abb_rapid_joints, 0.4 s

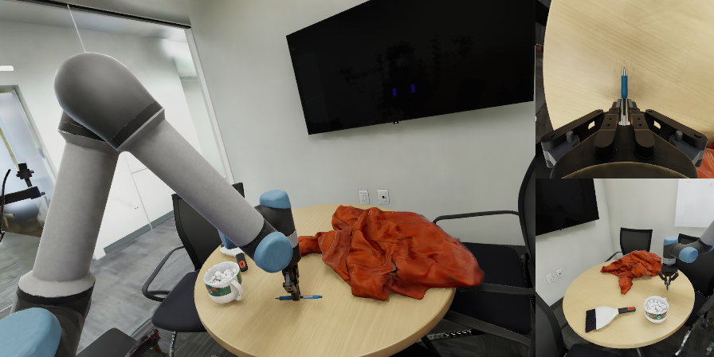R joints -211 -59 120 -151 -90 -141, 501 -143 51, -1 1 -100, 94 34 -1, 10. Camera -19 -514 561, 79 56 -25, 52 -82 -23
MoveAbsJ [-210.8,-58.7,120.3,-150.9,-90.0,-140.7], vmax, fine, tool0;
g_MoveTo 9.9;

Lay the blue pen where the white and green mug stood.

MoveAbsJ [-210.0,-59.5,119.8,-149.9,-90.0,-139.9], vmax, fine, tool0;
g_MoveTo 0.2;
